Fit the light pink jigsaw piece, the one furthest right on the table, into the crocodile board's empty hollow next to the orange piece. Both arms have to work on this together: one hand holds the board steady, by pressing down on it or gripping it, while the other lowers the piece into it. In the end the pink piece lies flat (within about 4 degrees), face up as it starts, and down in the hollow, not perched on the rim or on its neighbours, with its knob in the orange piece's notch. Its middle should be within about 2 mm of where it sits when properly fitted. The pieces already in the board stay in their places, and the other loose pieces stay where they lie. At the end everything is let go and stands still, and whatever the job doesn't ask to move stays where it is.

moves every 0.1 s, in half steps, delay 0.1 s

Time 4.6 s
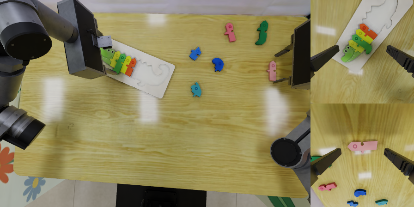C586 R593652284500600500491500400082e572606226 L462637291517598504521501402092e410599246

R501520501
R501520501
R500518500
R500510500
R500510500
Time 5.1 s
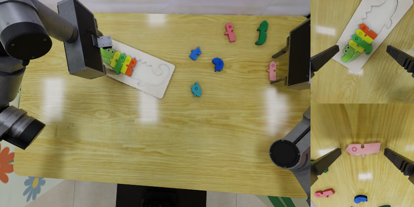C586 R593657284501600499490500400082e572607225 L462637291517598504521501402092e410600246

R500512500
R500508500
R501506499
R499504499499502501460
R500502500500502500460
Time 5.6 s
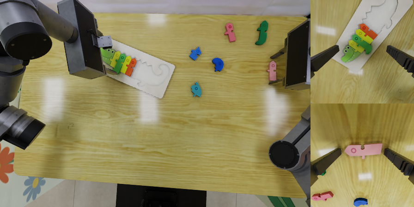C586 R593659284500600499490499401071e572607225 L462637291517598504521501402092e410600246

R500500500500500500460
R500500500500500500460
R500500500500500500460
R500500500500500500460
R500496500
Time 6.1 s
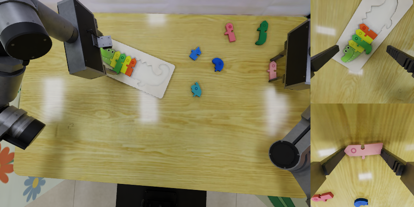C586 R593659284500600499489499401066e572607225 L462637291517598504521501402092e410600246

R499494499
R494484500
R492474500
R492476500
R492482500
R496490502
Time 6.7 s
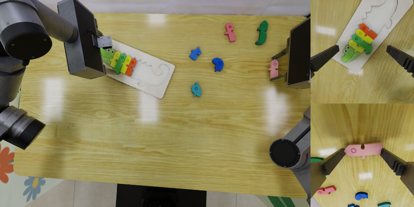C586 R592654285500600500489500401066e571606226 L462637291517598504521501402092e410600246

hold
hold
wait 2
R487500499
R473498497
R445498495500502500490
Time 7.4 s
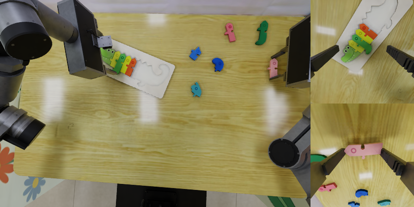C586 R589653285500600500489500401066e568605226 L462637291517598504521501402092e410600246

R425498494500504500490
R406498490500506500490
R396498489500510500490
R391500489500510500490
R389502488500510500490
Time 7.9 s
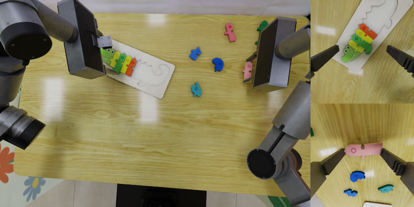C586 R564652282500600499481499402066e555603221 L462637291517598504521501402092e410600246

R390502487500512500490
R390500487501512501490
R392500488501510501490e469490483
R393502487500510500490e477490490
R407506486499506499490
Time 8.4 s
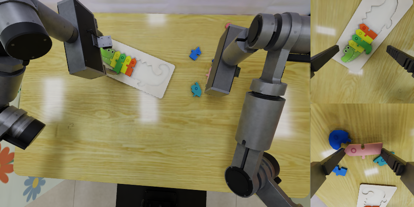C586 R536653279500600499469499405066e544599215 L462637291517598504521501402092e410600246

R410510486500504500490
R424514485
R438518484e495502493
R457516488e507508501
R474514493
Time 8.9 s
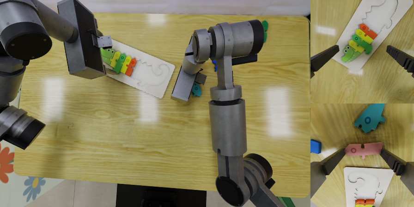C586 R517657275500600500467500405066e539597212 L462637291517598504521501402092e410600246

R489512498
R496508499
R500506500
Re516512509
Re516510509
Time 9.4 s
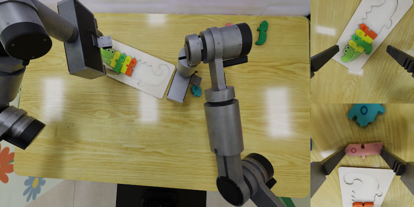C586 R516659275500600500467500405066e540598213 L462637291517598504521501402092e410600246

hold
R500500500500502500515
R500500500500502500515
R501502499500500500512
R500500500
